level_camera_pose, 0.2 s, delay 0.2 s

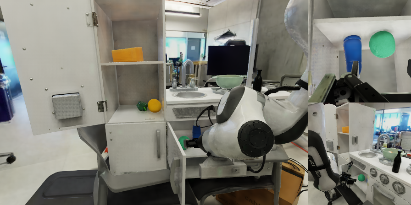R 167 318 552, -6 51 86, -100 0 -7, 71. Camera 411, -1 25 97, 100 3 0
R542580388494551586400500493071

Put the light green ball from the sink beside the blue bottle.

R541578388493550586400500492071
